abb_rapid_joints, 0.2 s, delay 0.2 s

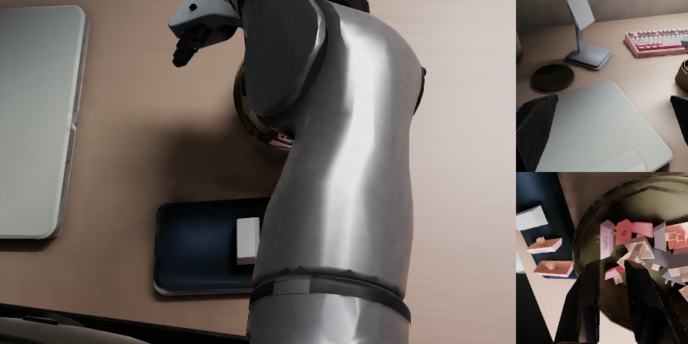R joints -96 -13 112 53 55 37 76, 271 -41 50, -38 8 -92, 91 -10 -39, 16. L joints 15 18 73 -38 -20 46 -82, 169 279 190, 90 -36 -26, -36 -93 3, 82. Camera 20 -212 708, 28 27 -92, 17 -96 -23
T_ROB_R: MoveAbsJ [-95.6,-13.0,112.5,53.0,55.5,36.9,75.5], vmax, fine, tool0;
T_ROB_R: g_MoveTo 16.5;
T_ROB_L: MoveAbsJ [14.8,18.3,73.0,-38.4,-20.3,45.9,-82.3], vmax, fine, tool0;
T_ROB_L: g_MoveTo 82.2;

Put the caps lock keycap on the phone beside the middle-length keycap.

T_ROB_R: MoveAbsJ [-95.4,-13.3,112.6,52.5,55.5,37.4,75.3], vmax, fine, tool0;
T_ROB_R: g_MoveTo 15.3;
